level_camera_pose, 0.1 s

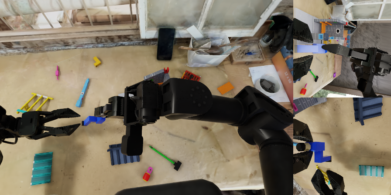R -155 552 177, -63 77 11, -78 -62 -10, 20. L -237 549 155, 98 15 16, 17 -5 -98, 29. Camera 718, 0 91 40, 100 0 0
R461638294437577511422438490020 L441637289598515516517495402029

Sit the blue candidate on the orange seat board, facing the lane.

R461638294438577511422438490005 L438637289598514517518495402029
